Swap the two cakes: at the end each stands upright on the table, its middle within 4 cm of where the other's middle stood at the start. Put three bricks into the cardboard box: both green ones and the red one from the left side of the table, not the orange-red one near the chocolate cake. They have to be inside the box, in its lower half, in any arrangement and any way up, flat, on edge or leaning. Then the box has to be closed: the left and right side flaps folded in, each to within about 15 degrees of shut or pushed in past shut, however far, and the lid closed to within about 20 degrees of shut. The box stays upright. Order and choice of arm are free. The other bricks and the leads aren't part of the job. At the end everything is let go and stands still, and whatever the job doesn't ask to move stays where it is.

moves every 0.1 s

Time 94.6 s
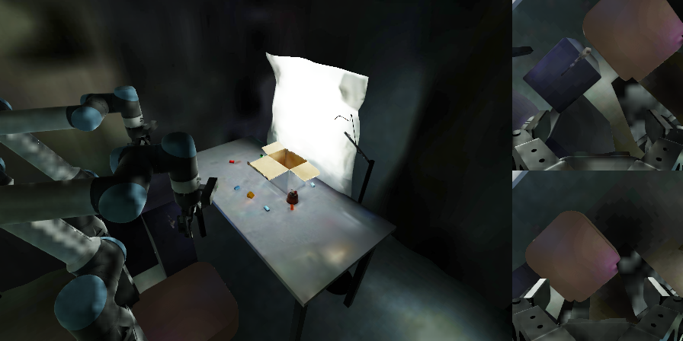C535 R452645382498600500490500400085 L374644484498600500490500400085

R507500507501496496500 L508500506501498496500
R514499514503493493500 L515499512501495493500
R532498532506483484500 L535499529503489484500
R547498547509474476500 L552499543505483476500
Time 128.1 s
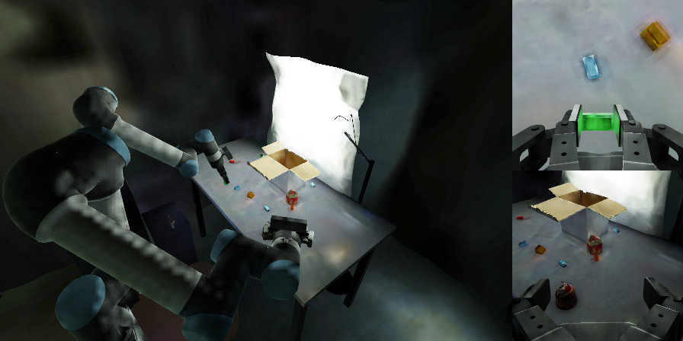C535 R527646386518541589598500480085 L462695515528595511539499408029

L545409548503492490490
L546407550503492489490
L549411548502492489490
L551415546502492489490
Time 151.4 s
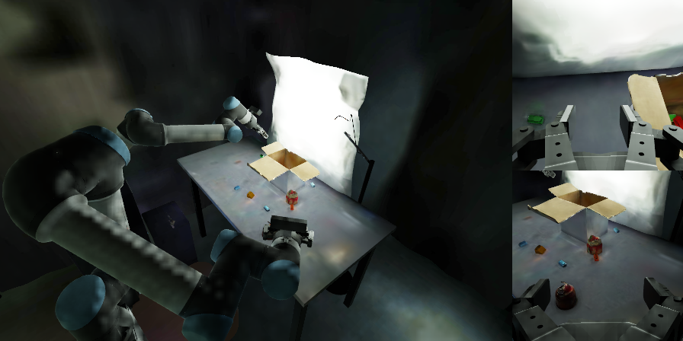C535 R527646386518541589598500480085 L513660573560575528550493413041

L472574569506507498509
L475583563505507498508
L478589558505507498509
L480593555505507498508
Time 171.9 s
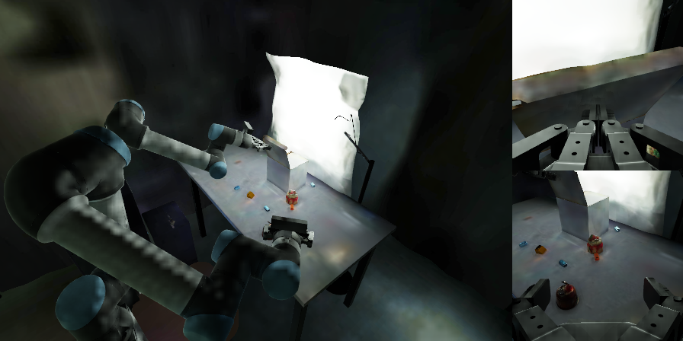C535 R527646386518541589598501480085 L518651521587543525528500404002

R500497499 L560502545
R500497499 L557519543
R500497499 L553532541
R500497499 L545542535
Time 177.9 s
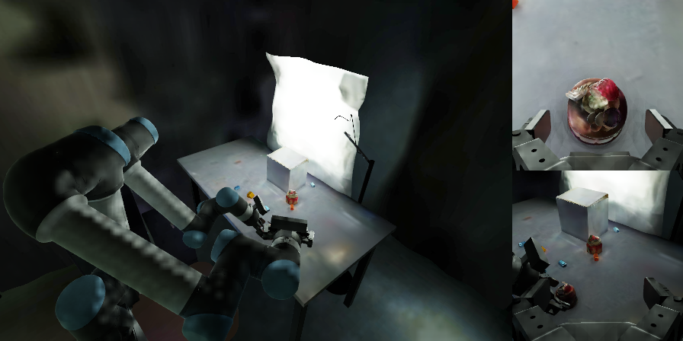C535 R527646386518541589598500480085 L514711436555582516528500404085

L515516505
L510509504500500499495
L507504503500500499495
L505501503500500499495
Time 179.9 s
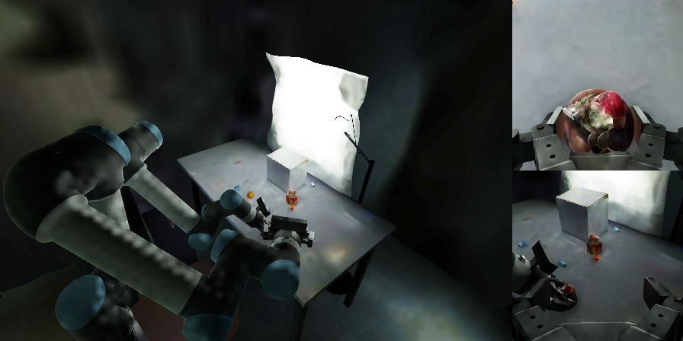C535 R527646386518541589598500480085 L518713437556581516528500404058

L499498499500500500460
L499499499500500500460
L499499499500500500460
L499499499500500500460
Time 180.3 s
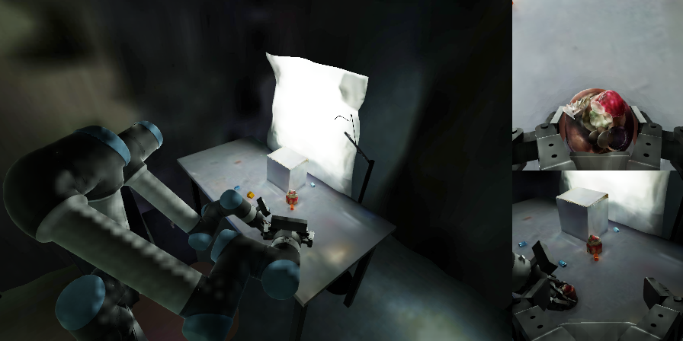C535 R527646386518541589598500480085 L518713437557581516528500404053

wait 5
L499492499
L499486499
L497475507
L495467515500499500490
L486471540500497500490
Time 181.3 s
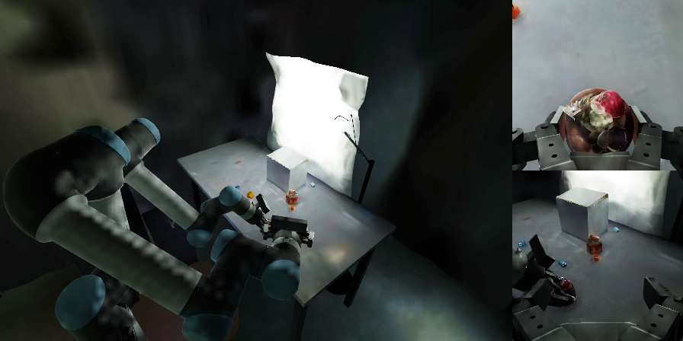C535 R527646386518541589598500480085 L517708438557581516528500404053

L478477562500495500490
L471484582500493501490
L466489594500493501490
L464492601500492500490
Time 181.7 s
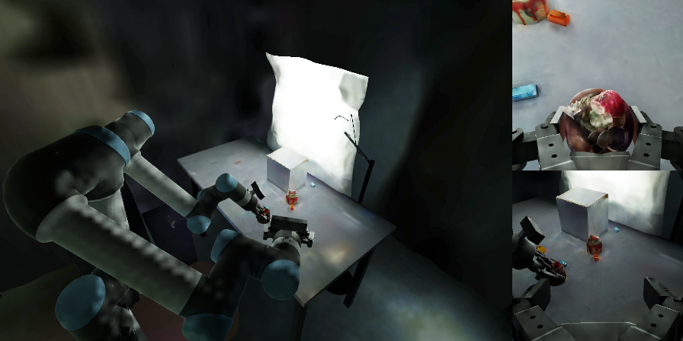C535 R527646386518541589598500480085 L511704456555581519533500406053

L463493604500492500490
L464494606500492500490
L465495607500492500490
L468496608500492500490
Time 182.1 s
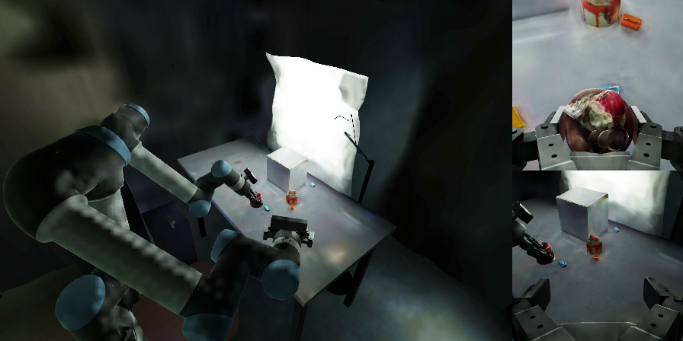C535 R527646386518541589598500480085 L502702481554581523539500408053

L471496609500492500490
L477497610500492500490
L482498610500493500490
L491500611500493500490
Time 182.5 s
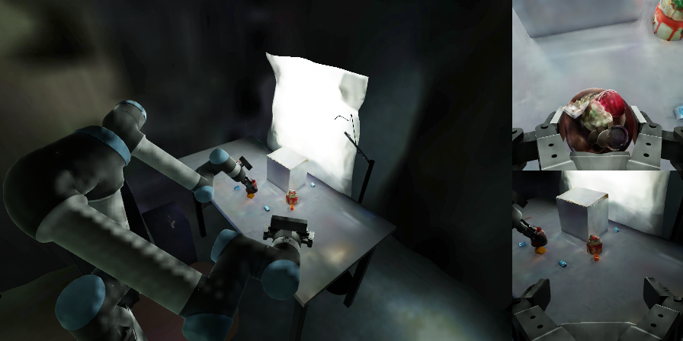C535 R527646386518541589598500480085 L497701503553581526545500410053

L498502611500493500490
L508504610500492500490
L516506610500492500490
L523507609500492500490
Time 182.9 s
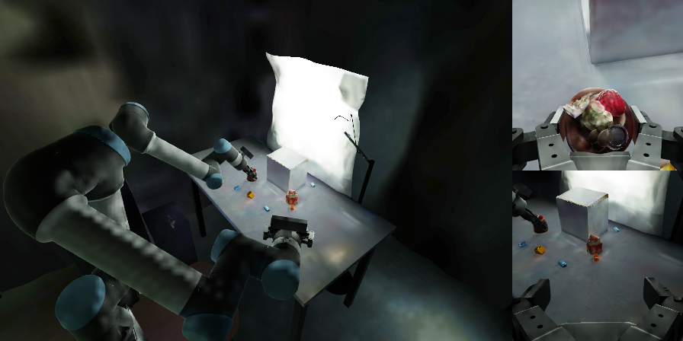C535 R527646386518541589598500480085 L497701529551581529550500413053

L528508609500492500490
L530509608500492501490
L531510607500492501490
L526519588500494501490
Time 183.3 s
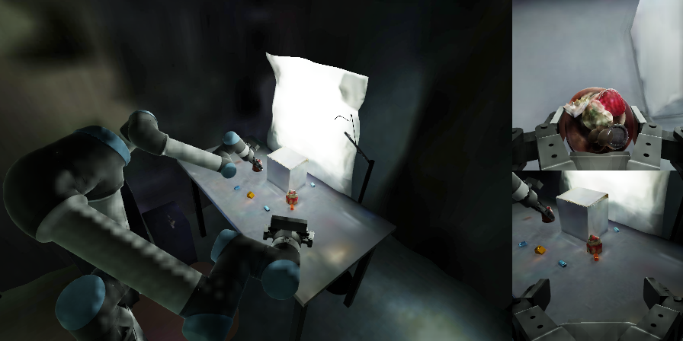C535 R527646386518541589598500480085 L505702555549581533556500417053

L520527569500495501490
L512531545500497500490
L506533527
L502528515
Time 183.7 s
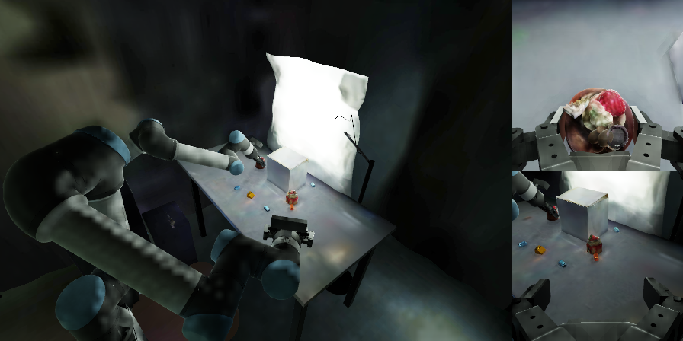C535 R527646386518541589598500480085 L509708571548581535559500419053

L501523508
L500516505
L500511503
L500508503500500500532
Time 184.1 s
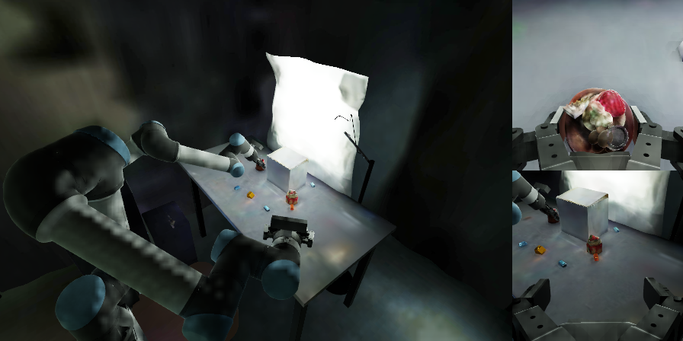C535 R527646386518541589598500480085 L510712572548581535559500419053

L500505502500500500532
L500504502500500500532
L499503502500500500532
L499502502500500500528
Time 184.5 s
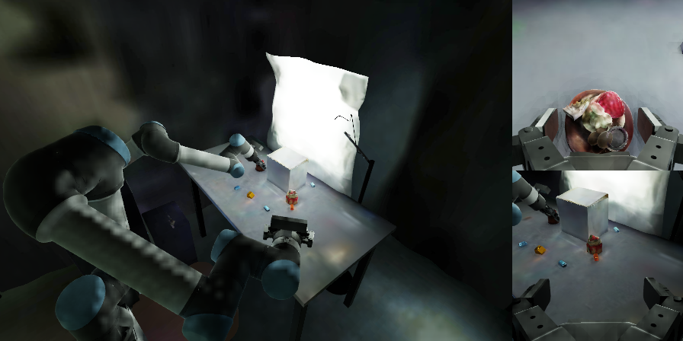C535 R527646386518541589598500480085 L510713572548581535559500419079

L499502502500500501513
L499502501
L499502501
L500502501
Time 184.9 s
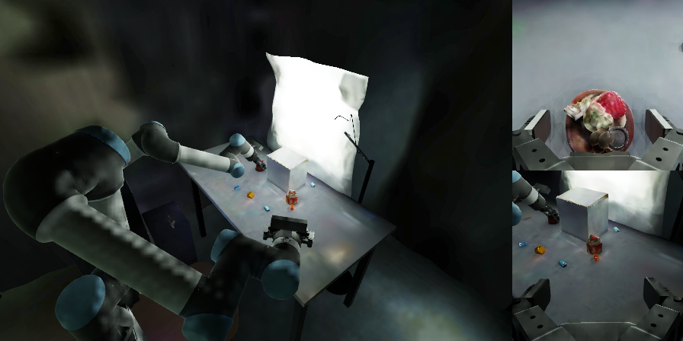C535 R527646386518541589598500480085 L509713572547581535559500419085

L500502501
hold
L500502501
L500502501
L499502501
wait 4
L496494498
L493488495
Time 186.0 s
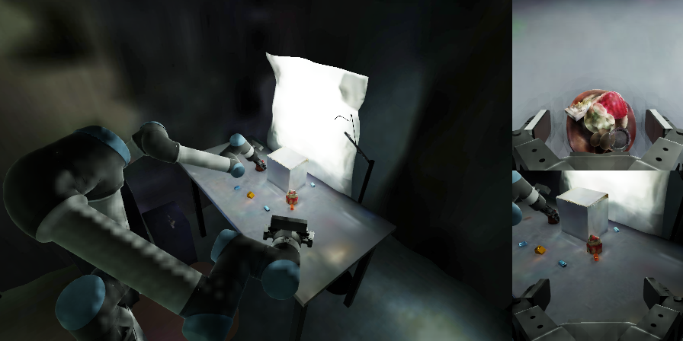C535 R527646386518541589598500480085 L509713572547581535559501419085

L484472488
L476456482
L469443476
L465435472
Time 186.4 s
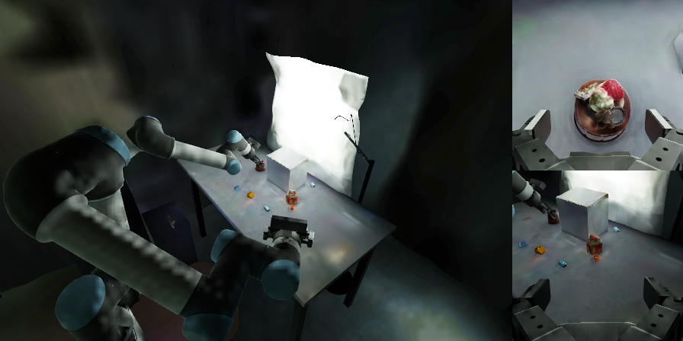C535 R527646386518541589598500480085 L504705569546581535559501419085

L469441474
L474449478
L483464484
L490476489
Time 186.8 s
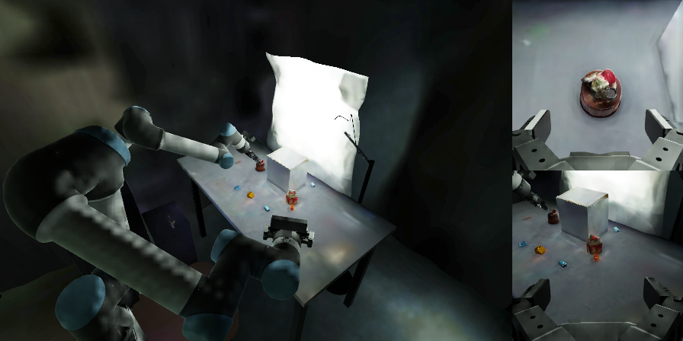C535 R527646386518541589598500480085 L497694564546581535559501419085

L495485493
L498491495
L500494497
L501497498
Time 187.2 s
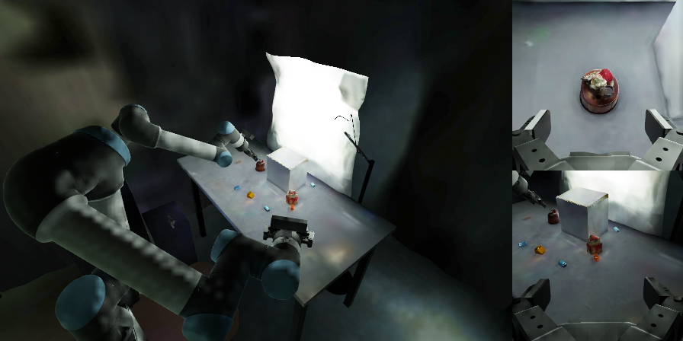C535 R527646386518541589598500480085 L496691563547581535559501419085

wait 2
L501502501
L501503501
L501503501
L501502501
L501502501
L501502501
L501502501
L501502501
L501503501
L500503501
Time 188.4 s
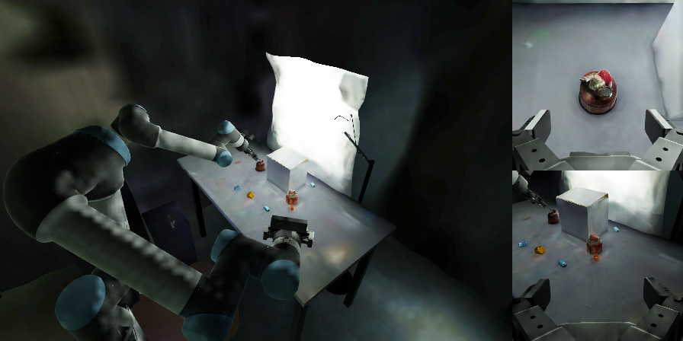C535 R527646386518541589598500480085 L496690563547581535559501419085

L500502501
hold
hold
hold
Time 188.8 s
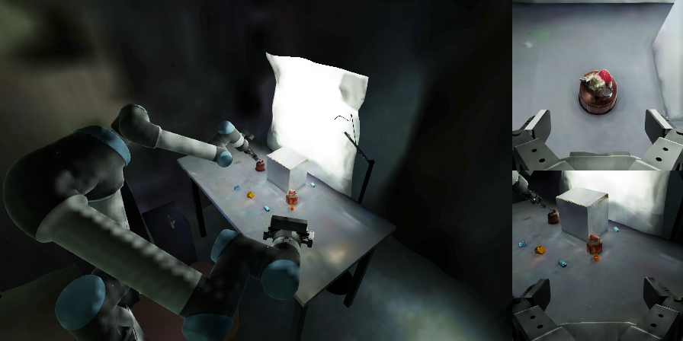C535 R527646386518541589598500480085 L497690563547581535559501419085

hold
hold
hold
hold
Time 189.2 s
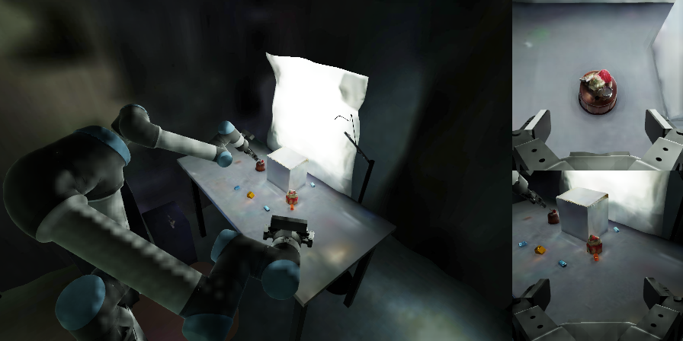C535 R527646386518541589598500480085 L497690563547581535559501419085

done
